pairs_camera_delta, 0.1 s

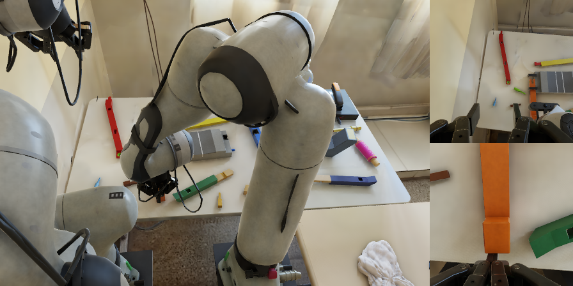R -185 183 1007, -7 77 63, 98 -6 19, 0. L -325 -195 675, -15 29 94, 98 -11 19, 48. Camera 922, 7 -67 -74

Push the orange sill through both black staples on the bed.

R: position x=+1 y=-8 z=+18 rotation rx=-0.3 ry=+0.5 rz=-1.8 grip=-1 | L: position x=+0 y=+0 z=+0 grip=+1
